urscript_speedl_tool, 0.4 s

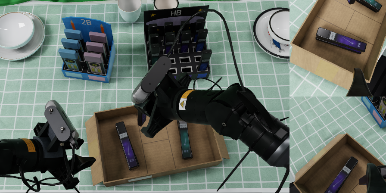R -6 613 250, -59 73 33, 54 6 84, 22. L -133 646 154, 55 80 22, 56 -17 -81, 43. Camera 851, -1 92 39, 100 1 0

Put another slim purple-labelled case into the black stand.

speedl(in_tool([0.030, 0.110, 0.041, -0.33, -0.11, 0.36]), a=5) # right
rq_move(255) # right
speedl(in_tool([0.008, -0.042, 0.004, 0.21, -0.13, -0.43]), a=5) # left
rq_move(131) # left
